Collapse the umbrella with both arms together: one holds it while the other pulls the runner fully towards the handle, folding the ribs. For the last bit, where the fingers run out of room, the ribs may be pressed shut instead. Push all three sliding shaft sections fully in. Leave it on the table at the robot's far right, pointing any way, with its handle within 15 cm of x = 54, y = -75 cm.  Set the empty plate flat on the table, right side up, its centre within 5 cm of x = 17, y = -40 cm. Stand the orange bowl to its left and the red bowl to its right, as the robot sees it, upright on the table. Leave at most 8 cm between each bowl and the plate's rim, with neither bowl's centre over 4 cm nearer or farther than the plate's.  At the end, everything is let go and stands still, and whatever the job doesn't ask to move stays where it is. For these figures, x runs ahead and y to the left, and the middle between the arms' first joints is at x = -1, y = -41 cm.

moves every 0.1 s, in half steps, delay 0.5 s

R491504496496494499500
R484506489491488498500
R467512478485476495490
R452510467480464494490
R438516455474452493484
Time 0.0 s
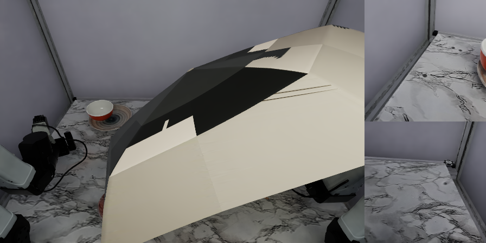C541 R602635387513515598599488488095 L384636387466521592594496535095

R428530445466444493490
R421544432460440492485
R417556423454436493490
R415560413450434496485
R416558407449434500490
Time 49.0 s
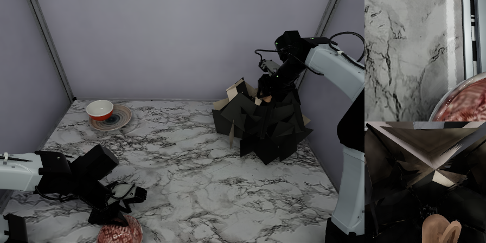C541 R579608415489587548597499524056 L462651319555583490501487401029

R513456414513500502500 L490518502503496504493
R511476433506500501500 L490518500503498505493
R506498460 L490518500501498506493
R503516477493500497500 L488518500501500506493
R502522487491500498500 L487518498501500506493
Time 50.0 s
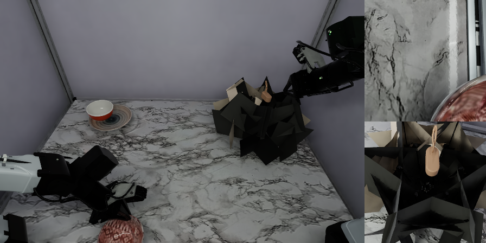C541 R584584385486572568597497523056 L462651320557582492504487401008

R501510496 L487516498501500506493
R502504498 L487516498501500506493
L489516498501500506493
L489516498501500506493
L487516498501500506493
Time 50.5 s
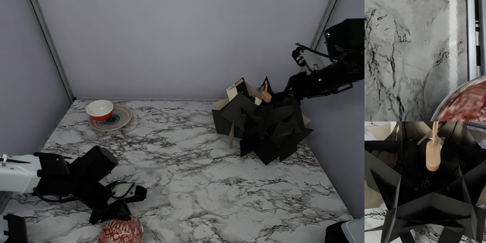C541 R584586384486574566597497523056 L462651320557582492504487401008

L487516498501500506493
L489508498499500506493
L492498500
L496478501497500505493
L498460502495500503493
L514440509492498502493
L536420517491498496493
L574414532492494489493
L598420539491490487493
L620440547489486488493
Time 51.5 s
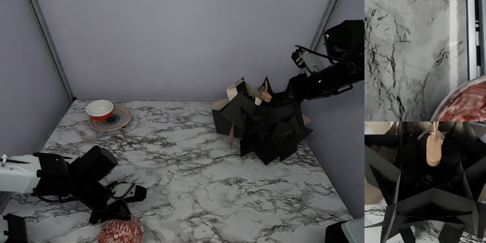C541 R584587383487575565597497523056 L462651320556582492504487401008

L637450552492486489493
L655454562495482487493
L668452572501480484493
L672448575502480481493
L672448575503480483493
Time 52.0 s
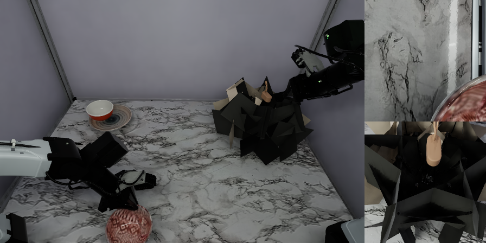C541 R584587383487575565597497523056 L469644325554583491507484402008

L670452576503480483493
L666458573503478485493
L654470567502480487493
L647478562500480490493
L628488556498482490493
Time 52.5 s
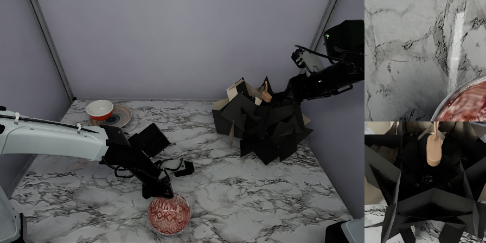C541 R584587383487575565597498523056 L495645335553584493516482403008

L614492548498484490493
L582494534498486492493
L564494526498490492493
L538498515499494494493
L522506508
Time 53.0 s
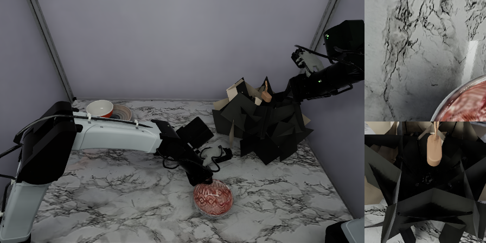C541 R584587383487575564597498523056 L525648348556583501526483405008

L513510504
L511512504
L511512502
L511512502
L509512502
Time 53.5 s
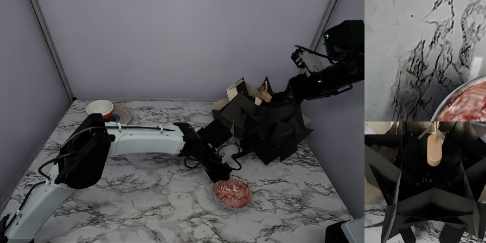C541 R584588383487575564597498523056 L538652354558581505532482407008

L509512502
L509512502
L509512502
L504512501
L500512500
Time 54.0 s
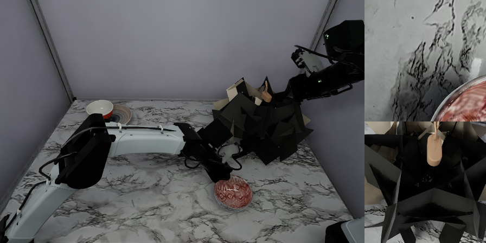C541 R584588383487575564597498523056 L538652354559581505532482407008

L496512499
L496512499
L496512499
L496512499
L493510497
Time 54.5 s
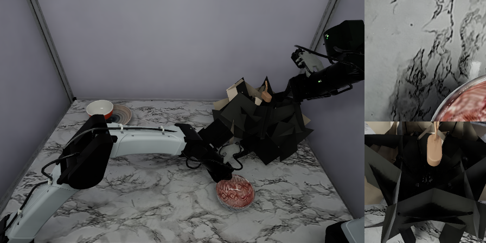C541 R584588383487575564597498523056 L540652355560580505532481407008

L493512497
L493512497
L493514497
L493516497
L493516497499500504527
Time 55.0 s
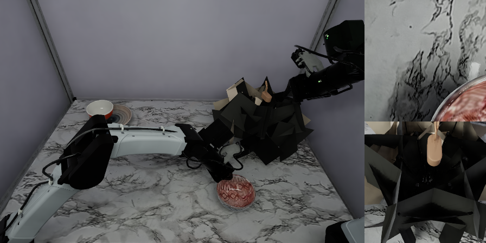C541 R584588383487575564597498523056 L540652355561579504532481407008

L493516497499500504527
L493514497499500504523
L496486499
L498466500
L498464500
L498466500
L494456499
L490446500
L482424500503500495500
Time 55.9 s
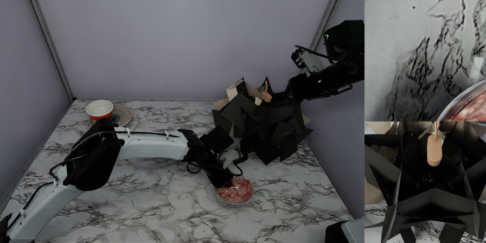C541 R584588383487575564597498523056 L539659354557582504533481408034

L476410503503500493500
L456406513501496496500
L440408526500492498500
L411428546496486503500
L389448567493478507500
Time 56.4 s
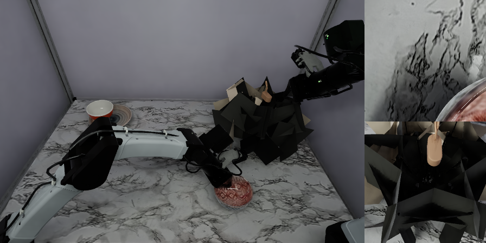C541 R584588383487575564597498523056 L538657354557582504533481408034

L368470582490472512500
L358482584488468513500
L353486583488466513500
L353484579490464510500
L357480580491462508500
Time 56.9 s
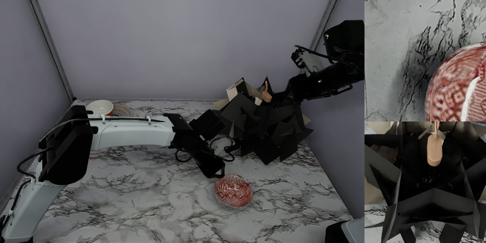C541 R584588383487575564597498523056 L528644355556583506537482409034

L357478582493462506500
L358480586495460505500
L356482586497458505500
L356484586499456504500
L356484584498456502500
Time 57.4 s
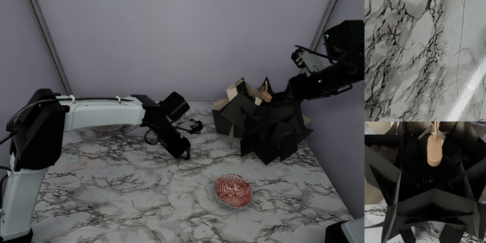C541 R584587384487575564597498523056 L500642372545589511557480420034

L356484584500456502505
L354484585502456500505
L353484583504456499500
L355482582506456499500
L356480584508456498500
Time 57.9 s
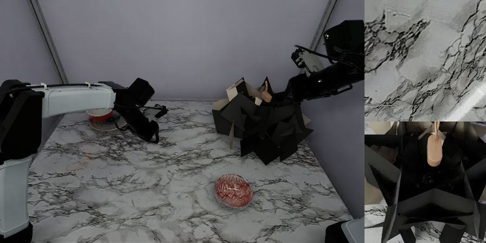C541 R584587384487575564597498523056 L471641388537591519577481439034

L359478590509458496500
L361474598515458495500
L363472607519458494500
L361480612519460494500
L360490616520462496500
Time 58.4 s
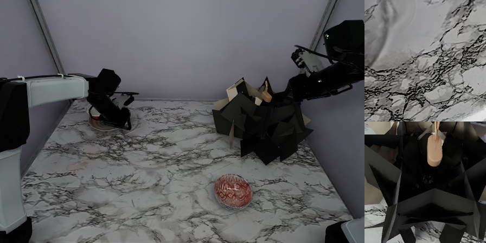C541 R584587384487575564597498523056 L442640404529591528591482463039

L367492609522464496500
L374488603524466495500
L399484586522474496500
L418482578520478496500
L451486559516486497500
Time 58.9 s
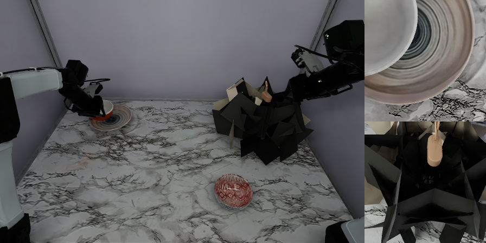C541 R584587384487575564597498523056 L414637418521589541598483486039

L472492542512490498500
L488494533510494498500
L492494530508496498500
L492496530508496498500
L492496530508496498500
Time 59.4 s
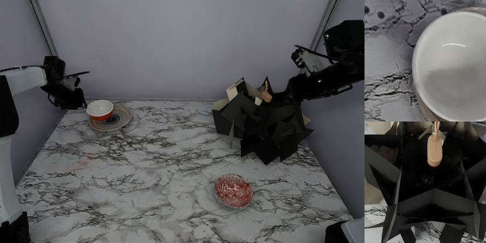C541 R584587384487575564597498523056 L393636431514585551598482502039

L493496526508496498500
L493498516505498497500
L496496509
L499494504
L500496502
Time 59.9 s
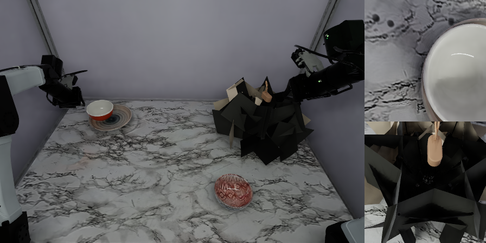C541 R584587384487575564597498523056 L391636433513584553598482504039

L502500500
hold
hold
hold
hold
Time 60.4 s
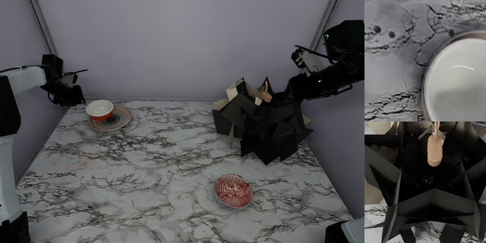C541 R584587384487575564597498523056 L391635436513582556598482504039

hold
hold
hold
L502516508
L503528516
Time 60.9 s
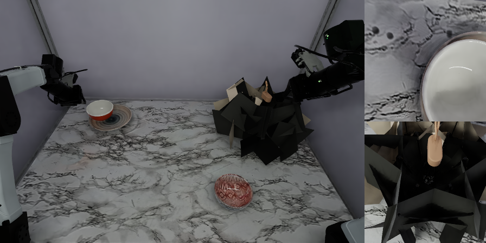C541 R584587384487575564597498523056 L391635436514582556598481504039

L504548532
L507560544
L510558547
L510552547
L510536539
L513520534507498503500
L513510522
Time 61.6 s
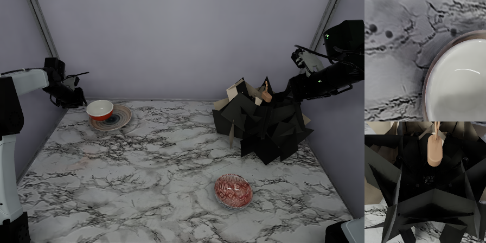C541 R584587384487575564597498523056 L391641438514583554598481504039

L513504512
L511500506
L509498504
L509498504
L511498504501500504461
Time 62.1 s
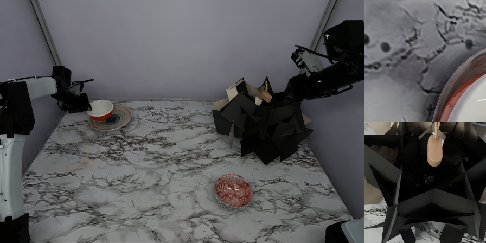C541 R584587384487575564597498523056 L391651445514582555598480505039

L509498504501500504461
L507498503500500502480
L498498500500500500491
L498500500500500500491
L498500500500500500491
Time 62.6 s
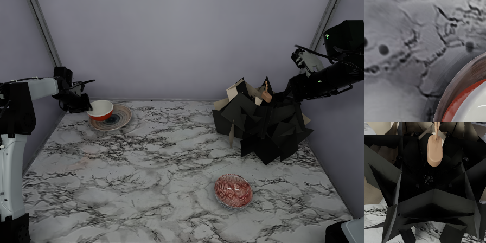C541 R584587384487575564597498523056 L391651446514582555598480505030

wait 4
L498490498
L498480498
L498458498
L498438500
L503420493
L507414484502504500491
L519426453500508498491
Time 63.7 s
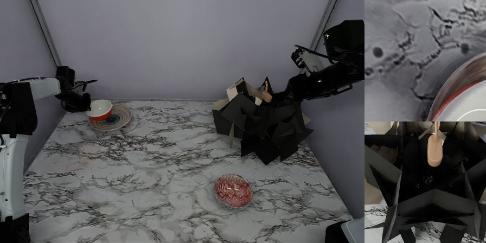C541 R584587384487575565597498523056 L393651446513582555598481505010

L531418431502514500491
L547412401508522498491
L563408379512528498491
L577418368516534497491
L586432370518538496491
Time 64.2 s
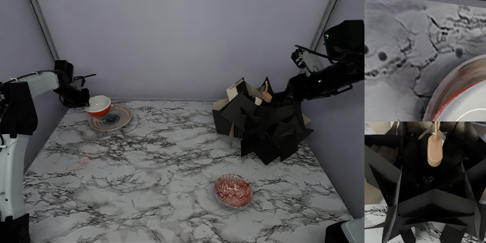C541 R584587384487575565597498523056 L392646446512583555598482505010

L588448368517538494491
L587460366517538494491
L584466363517538493491
L584466361517538493491
L584470363515540493491
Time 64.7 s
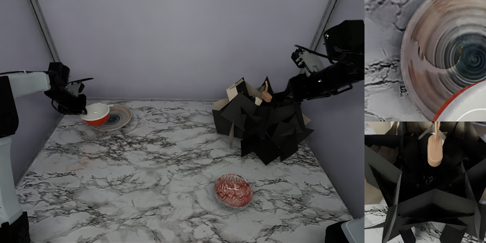C541 R584587384487575565597498523056 L399641424517587547598483497010

L584476359513538493491
L583492357511538492491
L580508353509536492491
L575524356507536493491
L572534363505534493491
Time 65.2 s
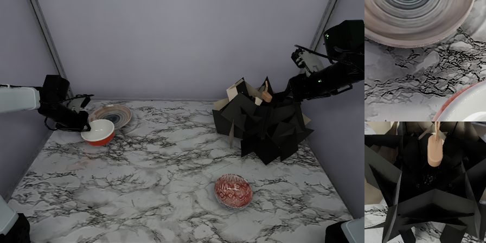C541 R584587384487575565597498523056 L412638396526586545596482478010

L562540381505528493491
L554544395504522491491
L538546425505514493492
L528548445505508493492
L517542474505502493492
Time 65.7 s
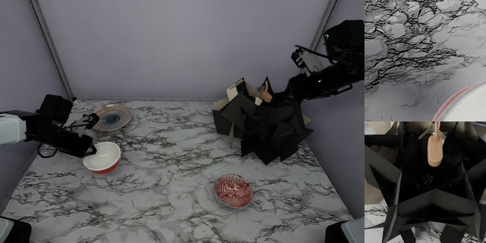C541 R584587384487575565597498523056 L426639368536584540589483457010

L510538490505500493492
L506524501507498493492
L507518503505498495492
L506514499
L505512495
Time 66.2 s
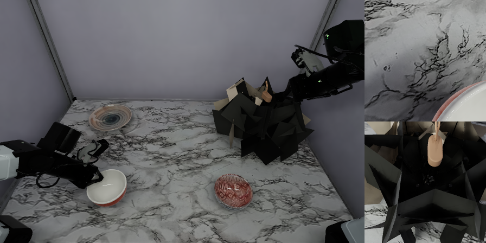C541 R584587384487575565597498523056 L435649350542584534581482444010

L504510491
L502512489
L502512489
L502512489
L502508489
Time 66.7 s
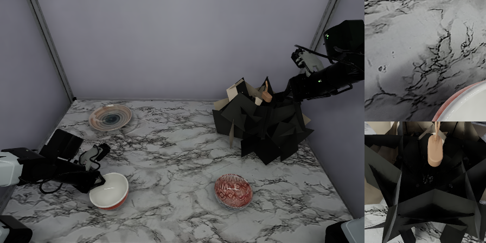C541 R584587384487575565597498523056 L435652350543583536582482445010

L503502495
L504496499
L504498497
L502498498
hold
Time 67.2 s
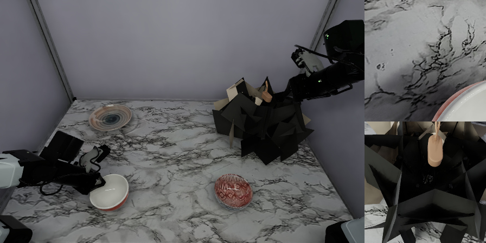C541 R584587384487575565597498523056 L435653349542583536582482445010

hold
hold
hold
L502498500500502498526
L500498500500502500526
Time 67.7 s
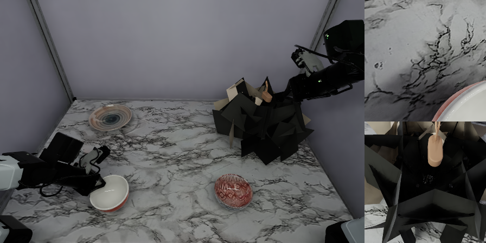C541 R584587384487575565597498523056 L435653349543583537582482445010

L500500500500500500522
L494504499
L494506499
L494506499
L489494496
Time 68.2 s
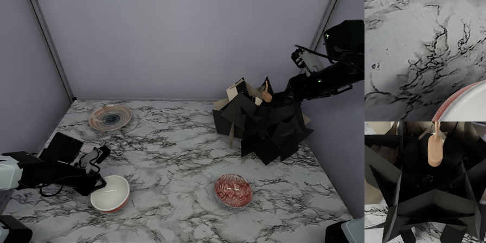C541 R584587384487575565597498523056 L436653349545582536581481444023

L487482495
L479460488
L477440486
L474430503500500512500
L477436515498502521500
L481464547496502540500
L480490573495500556500
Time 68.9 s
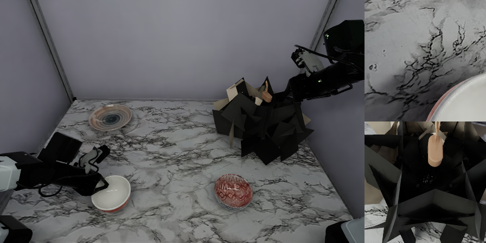C541 R584587384487575565597498523056 L436652348545581536580480444034

L484510603498498570500
L487520619501500577500
L489516627508502580500
L489508635514504581500
L489504639517502582505
